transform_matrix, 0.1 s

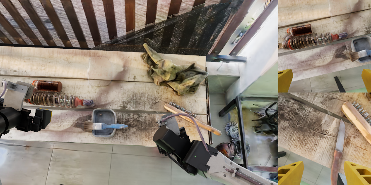R 227 -73 103, 48 16 -86, 37 -93 4, 56. L 279 368 266, 54 -15 -83, -26 -97 0, 94. Camera 69 18 904, 38 2 -92, 0 -100 -2
right matrix: 0.794 0.370 0.482 0.227 0.336 -0.928 0.158 -0.073 0.506 0.037 -0.862 0.103; gripper: 0.056
left matrix: 0.800 -0.256 0.543 0.279 -0.211 -0.967 -0.145 0.368 0.562 0.002 -0.827 0.266; gripper: 0.094

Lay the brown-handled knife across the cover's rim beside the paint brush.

right matrix: 0.821 0.190 0.539 0.229 0.168 -0.982 0.090 -0.105 0.546 0.017 -0.838 0.098; gripper: 0.057
left matrix: 0.799 -0.258 0.543 0.279 -0.213 -0.966 -0.146 0.368 0.562 0.001 -0.827 0.266
